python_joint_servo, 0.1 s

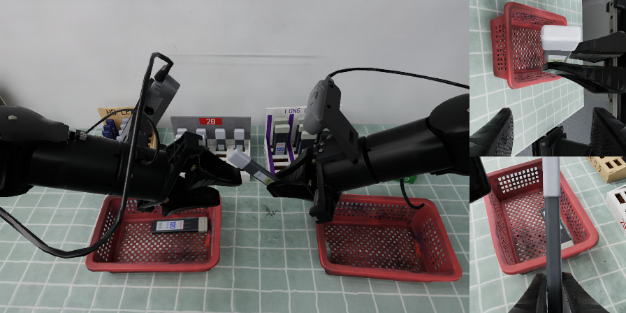R joints 20 86 -55 64 46 -92, 290 -31 205, 20 77 -61, 95 -29 -6, 8. L joints -14 79 -50 -71 55 22, 258 48 244, 19 -83 -52, -8 -54 84, 45. Camera 18 26 553, 68 1 -73, 0 -100 -2
right.servo_j([0.342, 1.510, -0.961, 1.125, 0.809, -1.604])
right.gripper.move(0.008)
left.servo_j([-0.243, 1.387, -0.881, -1.236, 0.958, 0.380])
left.gripper.move(0.045)

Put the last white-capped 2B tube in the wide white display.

right.servo_j([0.335, 1.517, -0.962, 1.130, 0.830, -1.627])
right.gripper.move(0.000)
left.servo_j([-0.234, 1.379, -0.888, -1.230, 0.966, 0.381])
left.gripper.move(0.044)
